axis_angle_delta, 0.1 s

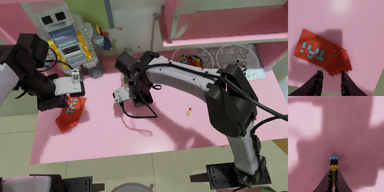R 293 20 34, -3 13 -99, 98 21 -1, 6. L 261 261 159, 2 -13 -99, -98 -19 1, 24. Camera 2 24 704, 43 -4 -90, -9 -100 0

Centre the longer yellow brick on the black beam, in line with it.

right position: 0.0 0.0 0.0; rotation: -0.08 0.17 -0.98 0.2; gripper: 0.2
left position: 0.0 0.0 0.0; gripper: 2.4
